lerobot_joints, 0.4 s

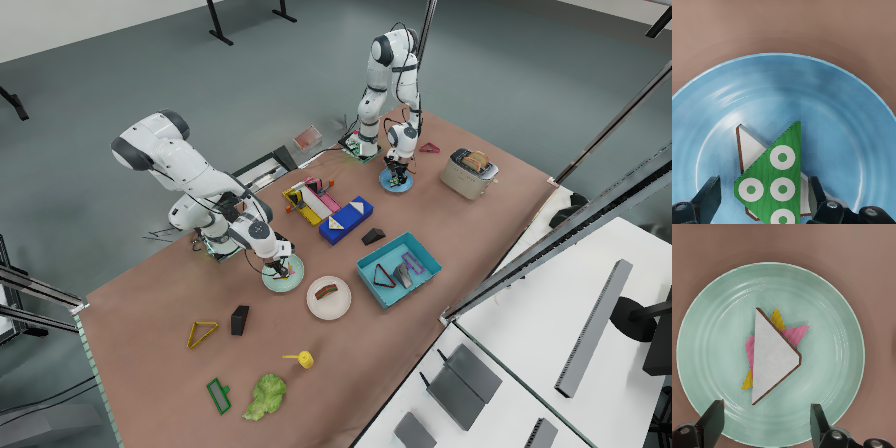R joints 22 -12 -8 -164 -4 151 -83, 344 -437 99, -1 0 -100, 98 18 -1, 64. L joints 22 2 -35 -167 7 169 93, 323 442 25, 0 0 -100, -93 37 0, 65. Camera 871 -572 1204, -40 38 -83, 68 73 0
{"right_j1.pos": 21.7, "right_j2.pos": -12.1, "right_j3.pos": -8.3, "right_j4.pos": -163.5, "right_j5.pos": -3.8, "right_j6.pos": 151.3, "right_j7.pos": -83.0, "right_grip.pos": 77, "left_j1.pos": 22.3, "left_j2.pos": 2.3, "left_j3.pos": -34.6, "left_j4.pos": -167.0, "left_j5.pos": 6.6, "left_j6.pos": 169.4, "left_j7.pos": 93.0, "left_grip.pos": 77}

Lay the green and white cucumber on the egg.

{"right_j1.pos": 21.7, "right_j2.pos": -12.3, "right_j3.pos": -8.3, "right_j4.pos": -163.6, "right_j5.pos": -3.8, "right_j6.pos": 151.3, "right_j7.pos": -83.0, "right_grip.pos": 77, "left_j1.pos": 22.4, "left_j2.pos": 2.3, "left_j3.pos": -34.6, "left_j4.pos": -167.0, "left_j5.pos": 6.4, "left_j6.pos": 169.4, "left_j7.pos": 93.5, "left_grip.pos": 59}
